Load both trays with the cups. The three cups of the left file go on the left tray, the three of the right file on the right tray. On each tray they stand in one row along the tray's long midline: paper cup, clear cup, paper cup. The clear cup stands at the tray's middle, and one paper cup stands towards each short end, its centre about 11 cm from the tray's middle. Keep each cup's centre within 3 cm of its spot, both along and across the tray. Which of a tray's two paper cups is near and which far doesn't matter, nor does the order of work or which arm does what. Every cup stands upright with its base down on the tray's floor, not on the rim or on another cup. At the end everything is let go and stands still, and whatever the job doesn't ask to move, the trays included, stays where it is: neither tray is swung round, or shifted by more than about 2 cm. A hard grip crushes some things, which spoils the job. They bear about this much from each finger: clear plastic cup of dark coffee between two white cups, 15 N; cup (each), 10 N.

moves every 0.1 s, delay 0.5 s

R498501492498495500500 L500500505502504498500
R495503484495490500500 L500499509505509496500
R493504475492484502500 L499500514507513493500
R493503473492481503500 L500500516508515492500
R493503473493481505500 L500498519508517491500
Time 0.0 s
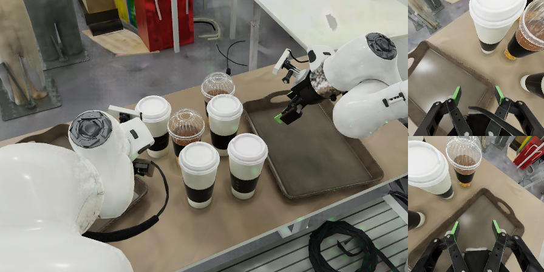C544 R551672461460583539548482586083e648567365 L449680413497588548599510487083e456567284

R493503475494482507500 L500497519509516491500e455509512
R496502485496490505500 L500500513507512493500e462509509
R496502486496490506500 L500501514507514492500e458512510
R494503481496485508500 L500500516508515492500
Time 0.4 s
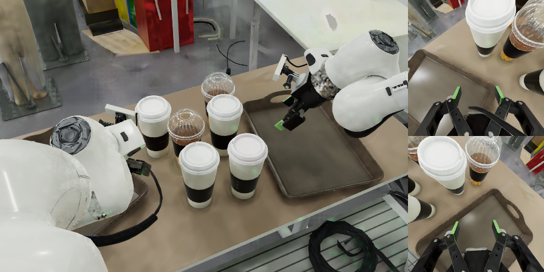C544 R549674451453585523529491595083e654568369 L449680417510583554596505473083e448568287

R492503476494482512500 L499496519509516491500
R495503479495483513500 L499498517508516492500
R494502480496484514500 L500499517508516492500
R494503481496485514500 L499498518508515492500
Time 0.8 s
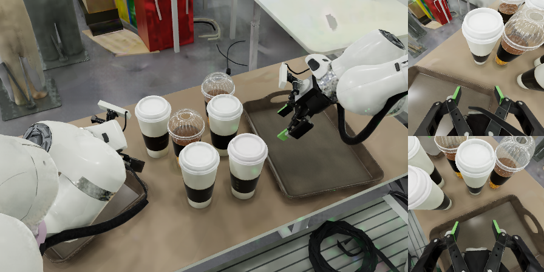C544 R547675444444583508510497599083e663570377 L449680423529576558590500456083e432572290

R494502481496485514500 L499499518508515492500
R494502482496486515500 L498498518508515492500
R494501484496486516500 L498497518508516492500e467533516
R495502484496486516500e512524532 L499499517508516492500
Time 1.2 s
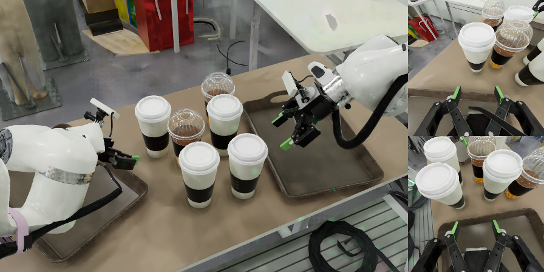C544 R544676434431571486484504599083e672575388 L449679430551564557576497435083e415580294

R496501489497490512500e505517523 L499500513506512494500
R496501494498494508500 L499499510504508496500
R497500496499497503500 L501498505501504499500
L500500502
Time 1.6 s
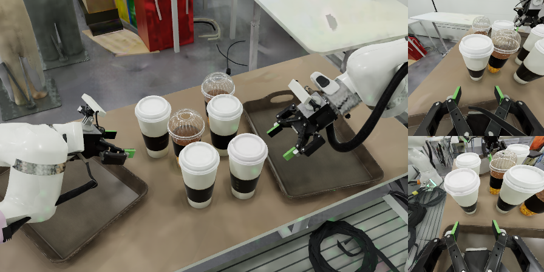C544 R541677426423554466462503592083e680583402 L448678436570550551559498420083e401591299

hold
hold
hold
hold
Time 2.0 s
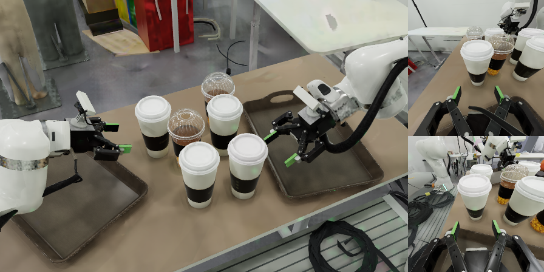C544 R540677422421542456452501588083e683589410 L448677440579542544548500412083e394600303

R490506494 L512504506
R479512488 L524509512
R467515483 L533513519
R464512483 L533511520
R471507488 L525506517
R478505491 L519503514e500510515
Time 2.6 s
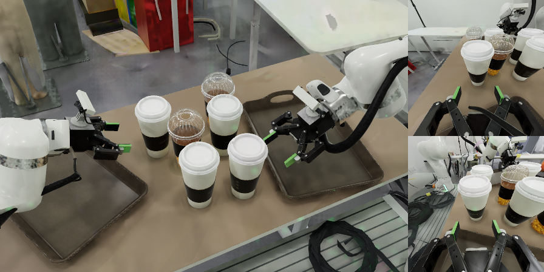C544 R539678422421543456452501588083e680590413 L449678441580542543548500412083e394601306

R485502494 L513501510e499508510
R487501494 L511501508
R492501497500500501489 L506500505501500500489
R496501499500500501489 L503499503500500500489
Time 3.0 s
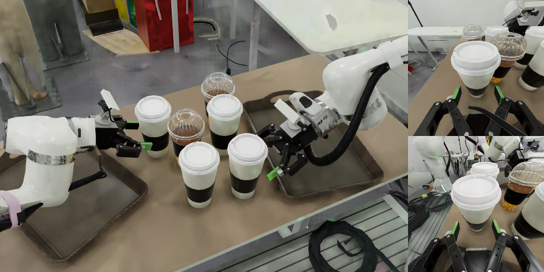C544 R526683414421543456451501587083e672594422 L463682448579543543548500412083e395604314

R499502500500501500492 L499500501500499500493
L500500501
R502496500 L497495501
R505491502 L494490500
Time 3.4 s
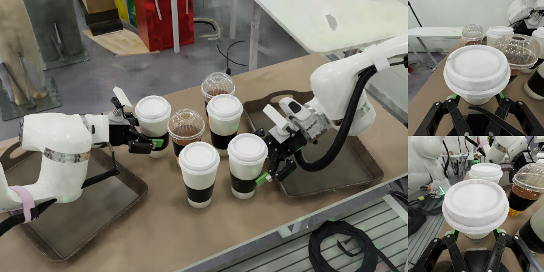C544 R521683412421543456451501587081e668597427 L468683451580543543548500412080e395607318

R509483504 L491481500
R510479504 L491477499
R507478502e513490483 L494476500
R504480500e510493486 L497479500
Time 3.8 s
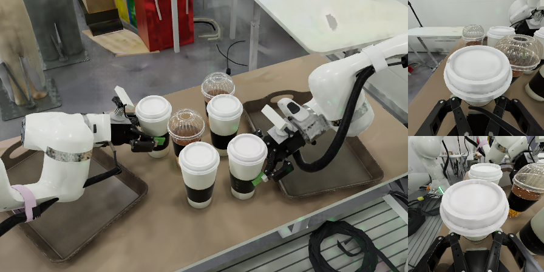C544 R521683412421543456452501588073e668596426 L468683451579543544548500412073e396606317

R501490499 L499488500
R501497499 L499496500
R500502499
hold
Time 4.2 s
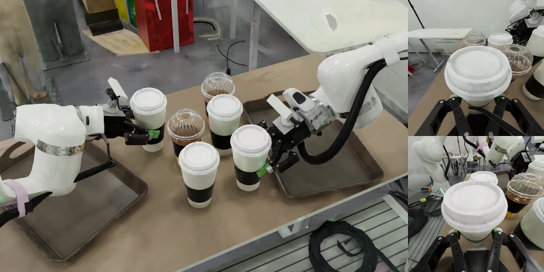C544 R524674414421543457452501588073e672592421 L464674451579543544549500413073e397603315

hold
hold
hold
hold
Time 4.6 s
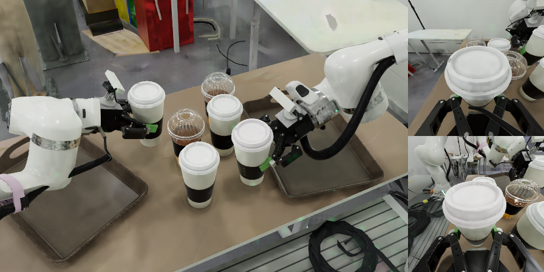C544 R524671414421543456452501588073e674591418 L464671451579543544549500413073e398601314

hold
hold
hold
hold
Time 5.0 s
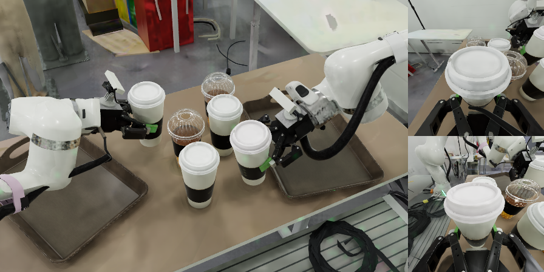C544 R524672414421543456452501588073e674591418 L464671451579543544549500413073e398601314

hold
hold
hold
hold
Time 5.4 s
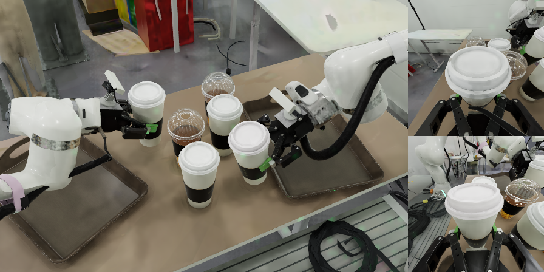C544 R524672414421543456452501588073e674591418 L464671451579542544549500413073e398601314

hold
hold
hold
hold
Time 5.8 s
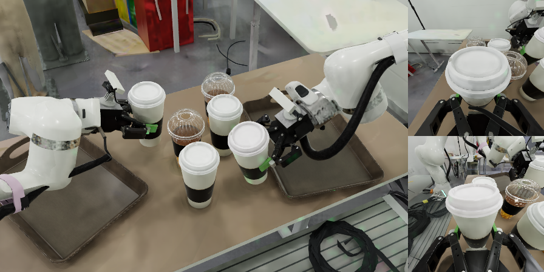C544 R524672414421543456452501588073e675591417 L464671451579542544549500413073e397601313

R505492502499499501500 L486497496
R509484503499499502500 L472495493500501500500
R520481505498497504500 L455492487500503500500
R528486504497495504500 L450492485
R538493506496493506500 L447494486499502500500
R543497508496492506500 L448496485e489508484
R547502508495491506500 L447498486500503500500e487512486
R547504508495490506500 L447500486
R545507508495490506500 L447504486499503500500
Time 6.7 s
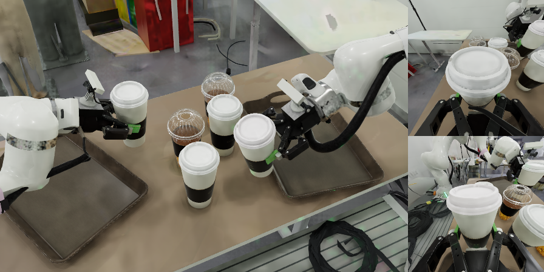C544 R531665415420537452449501586073e681591413 L447668447580542543547500412073e395601307

R545509509496490505500 L448506487
R544511508497491503500 L448510488500502501500
R542511508497491502500 L448514488500502500500e484528500
R535513506498492501500e508510502 L455516489e485529503
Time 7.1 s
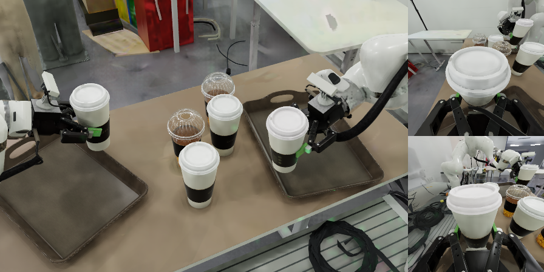C544 R549665419424526441439500579073e693595407 L424667441582541541545500411073e391604302

R529514506500493500500e506510504 L459516491499502500500
R518516503500496499500 L473518495
R512518501 L483519498
R505517499 L494519500
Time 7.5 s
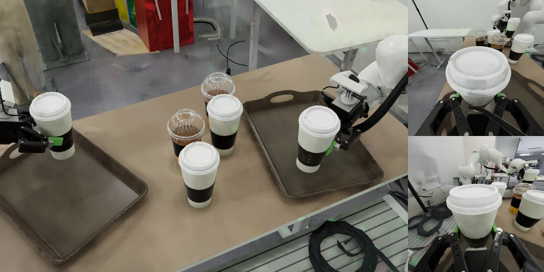C544 R567669423430518430429500571073e698600406 L402670435582542539542501409073e387610300

R502514500 L497517499
R501507500 L499509500500500500510
R501503500 L499504501500500501510
L499502500500500501507
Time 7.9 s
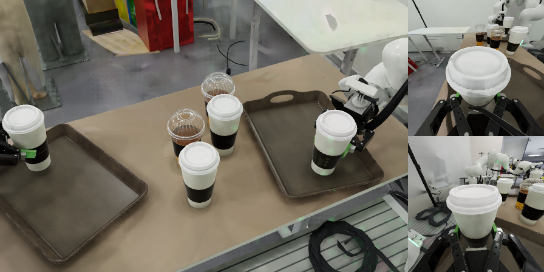C544 R576676425434517426425501567073e699603408 L390677433583542537541500409073e383618302

L499502500
hold
hold
hold
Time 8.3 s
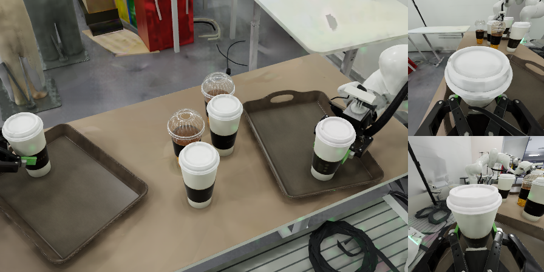C544 R576679425435517426425501566073e699604410 L389681433583541537541500409083e382621302

hold
hold
hold
hold
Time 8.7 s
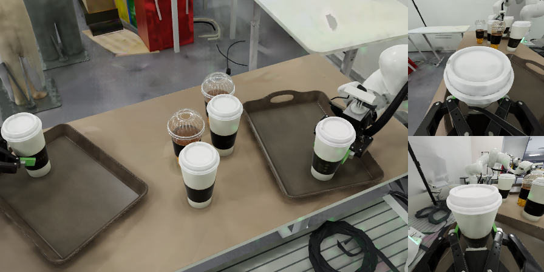C544 R576679425435517426425501566073e699604410 L389682432583542537541500409083e382621303

hold
R500500500500499500511 L489499494
R500501500500499500511 L477497489
R505500506500500500508 L469495479500499499500
R510500512 L470496475500498499500
R517497521 L484500469500495500500
R519496525501499499500 L496502465500493500500
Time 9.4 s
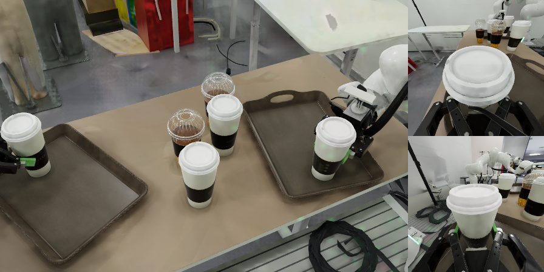C544 R576679424435517426425501566075e699604410 L388682432583542537541500409083e382621302

R512496529502499498500 L519502462501493500500e507477444
R504497531503500498500 L532502462501494500500e511477443
R488499534503501497500 L548501471501496500500
R477500536503501496500 L556500478500497501500
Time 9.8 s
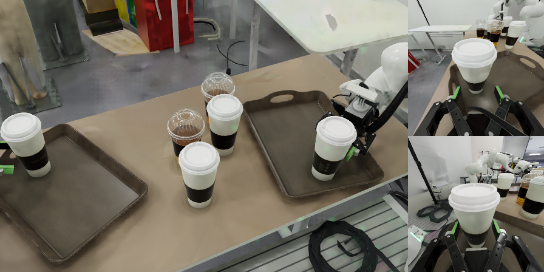C544 R580679429435517426425501566083e699604410 L376681422581542540545499411083e382620294

R464500537504502496500e481511530 L562497493500499501500
R458499537505503496500e479512530 L562496502500501500500
R458499535504503496500 L560495511501503500500
R459499534504503496500 L558495516501503500500e498501506
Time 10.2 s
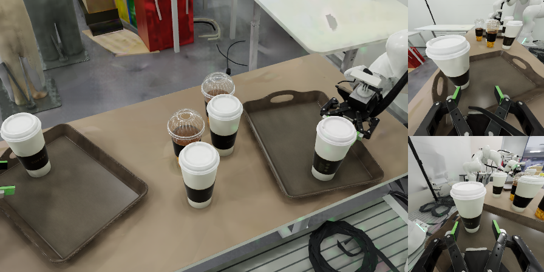C544 R582677443435523428426501567083e697605414 L387683407578542547552500415083e385612277

R456500534504503496500 L558495521500503500500e496503514
R454501533504503496500 L557494523500504500500
R455500533504503496500 L555495526500506500500
R456500533503503497500 L554493528500506500500
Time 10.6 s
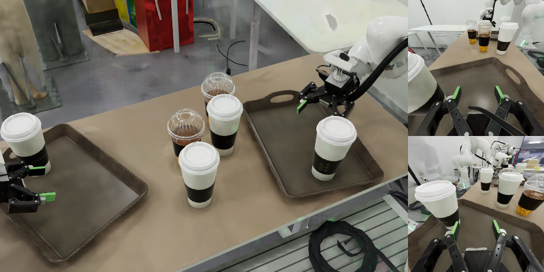C544 R566677458433531432429501570083e687608425 L414681407579542545550500413083e390605272

R457499531502503498500e467518522 L552494529500505499500
R458500530501503498500e467521521 L551493529500505499500
R464500526 L543494526500505499500
R470499522501502500500 L536495524500505500500e500509533
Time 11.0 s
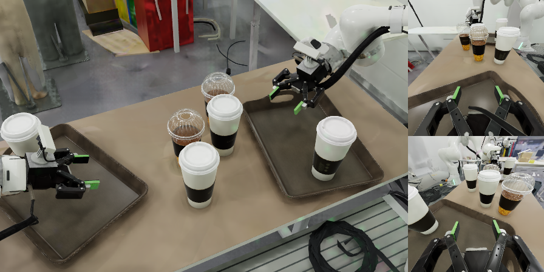C544 R547676472432539438433501574083e674611434 L439679416581542539543500410083e389605280

R479499516 L525497517500503500500e500509523
R485500512 L518498512500502499500
R493500506 L507500504
R497499502 L501498502
